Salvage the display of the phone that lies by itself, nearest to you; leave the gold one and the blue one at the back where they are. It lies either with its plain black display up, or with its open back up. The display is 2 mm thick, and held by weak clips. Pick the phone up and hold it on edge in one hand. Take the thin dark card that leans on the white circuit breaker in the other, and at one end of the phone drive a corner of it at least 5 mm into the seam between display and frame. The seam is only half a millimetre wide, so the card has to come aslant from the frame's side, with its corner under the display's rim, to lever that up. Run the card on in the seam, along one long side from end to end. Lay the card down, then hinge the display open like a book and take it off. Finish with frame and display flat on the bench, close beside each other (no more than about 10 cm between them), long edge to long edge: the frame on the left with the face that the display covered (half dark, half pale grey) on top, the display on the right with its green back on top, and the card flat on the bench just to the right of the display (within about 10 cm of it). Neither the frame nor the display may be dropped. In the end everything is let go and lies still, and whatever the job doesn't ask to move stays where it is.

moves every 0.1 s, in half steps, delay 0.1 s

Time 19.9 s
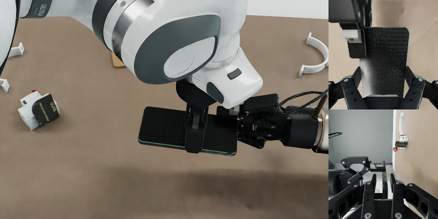C552 R526646359401499513499600499031e598550281 L516650352499600499486499401080e425549280

R504500502502500502471
R504498502502500502488
R504498502502500502491
R504498502502500502491
R504498502502500502491
R504498502
R506498502
R506498502
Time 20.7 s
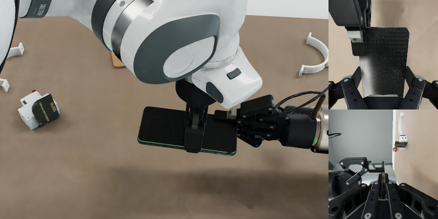C552 R526646360401499513499600499010e598550281 L516650352499600499486499401080e425549280

R506498502
R506498502
R506498502
R506500502
R506500502
R504500502
R504500502
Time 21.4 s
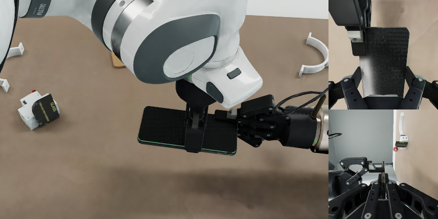C552 R526646360401498513498600499009e598550282 L516649352499600499486499401080e425549280

R504500502
R504500502
R504500502
R504500502
R504500502
R504500502 L500502500500500500514
L500502500500500500507
L498494498500500500507
L500486500
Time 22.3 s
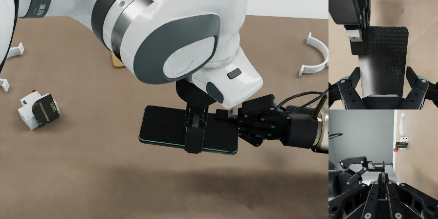C552 R527646360401498513497600500009e598550282 L516649352499600500486500401086e425549280

R496500494 L496466500
R496500494 L494446500
R494500494 L475438510498492500500
R494500494 L459438520496486498500
R492500492 L440458534494480498500
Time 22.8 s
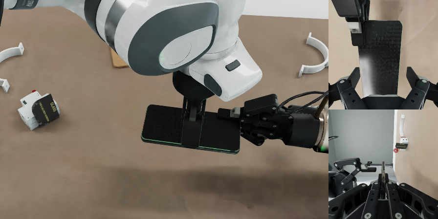C552 R528646361401497514497600500009e598551282 L513643351498600501486501401087e423548278

R492498492 L426478538492474496500
R492498492 L424494537490472495500
R492498492496498498491 L422504531490470493500
R492498492494498500491 L419506527490470493500
R492498492492498500491 L419506525492468492500
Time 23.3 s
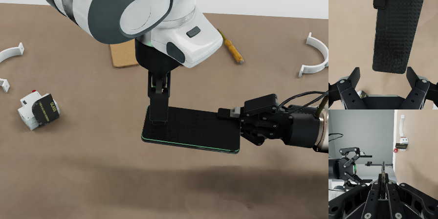C552 R528646361401497514497600500009e598551282 L498639360497600499500499400087e418546275

R492498492492498500491 L445502517494476492500
R492498492480498501491 L447502517494476492500
R492496492470498504491 L445502521494474492500
R492496492462498504492 L435504526493470490500
R492494492468498504491 L451504521493476490500
